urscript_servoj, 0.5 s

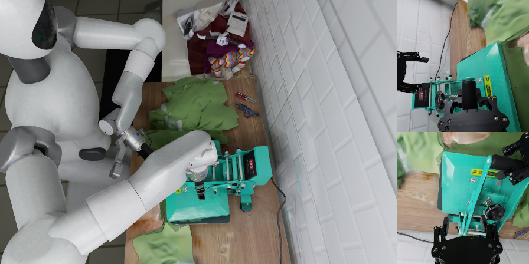R joints 125 51 -128 -93 -2 -65 65, 420 -275 253, 1 0 -100, -17 98 0, 65. L joints -75 3 109 -114 -54 57 46, 316 -206 186, 63 -62 -47, -59 2 -81, 28. Camera 401 -495 1054, 4 45 -89, 100 -9 0
servoj([2.1794, 0.8818, -2.2343, -1.6249, -0.0304, -1.1275, 1.1325]) # right
rq_move(21) # right
servoj([-1.3008, 0.0536, 1.9054, -1.9963, -0.9479, 0.9876, 0.8085]) # left
rq_move(152) # left

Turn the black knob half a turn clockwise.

servoj([2.3368, 0.5955, -2.4524, -1.6752, -1.0104, -1.1884, -0.0600]) # right
rq_move(17) # right
servoj([-1.2879, 0.0401, 1.9678, -1.9469, -0.9421, 0.9406, 0.8327]) # left
rq_move(156) # left
